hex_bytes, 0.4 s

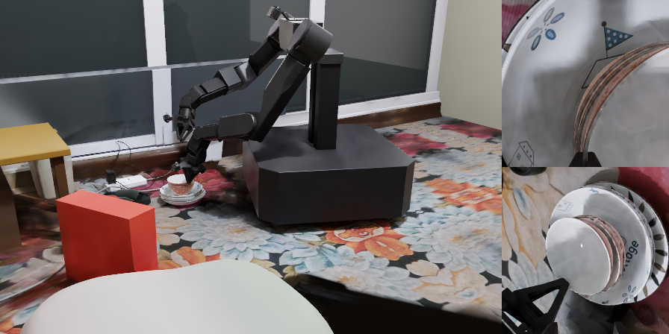R -310 650 2153, -18 80 -57, 24 59 77, 28. L -260 785 1984, -26 95 18, -67 -31 67, 2. Base. Camera 890, 0 34 94, 100 0 0

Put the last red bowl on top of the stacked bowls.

800800800800800800B737CE80E84980B8017FEFFF800800800
